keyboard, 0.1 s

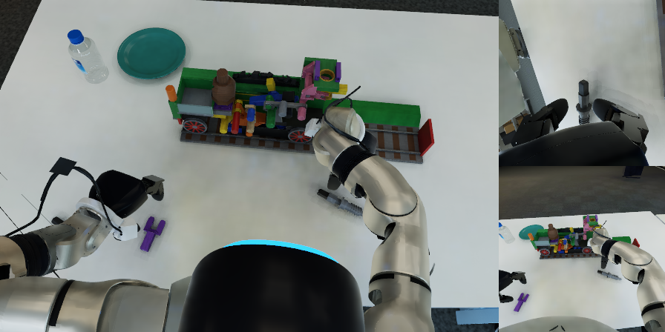R 171 656 287, -17 71 -69, 30 70 65, 33, tips -16 58 133, -16 99 130, -51 38 63. L -194 647 224, 17 98 4, 54 -12 83, 55, tips 8 47 128, 9 111 136, 43 37 57. Camera 699, 0 90 44, 100 0 0

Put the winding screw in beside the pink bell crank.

R> z6 L> a18 s2 j1 z7
